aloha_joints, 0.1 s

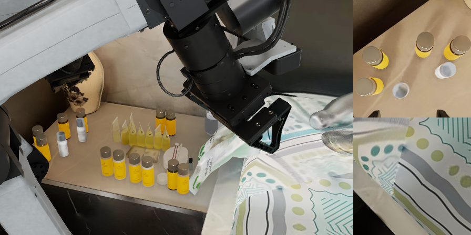R joints -12 76 99 -83 -7 -11, 276 -185 315, 51 2 -86, 3 -100 0, 98. L joints 16 66 65 -85 -33 -81, 140 287 198, -10 54 -83, 99 16 -1, 33. Camera -34 -539 615, 42 74 -53, 87 -49 0
[0.282, 1.154, 1.133, -1.484, -0.579, -1.417, 0.34, -0.206, 1.324, 1.726, -1.448, -0.120, -0.196, 1.00]

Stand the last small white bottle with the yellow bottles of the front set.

[0.287, 1.163, 1.177, -1.504, -0.551, -1.414, 0.35, -0.206, 1.324, 1.726, -1.448, -0.120, -0.196, 1.00]
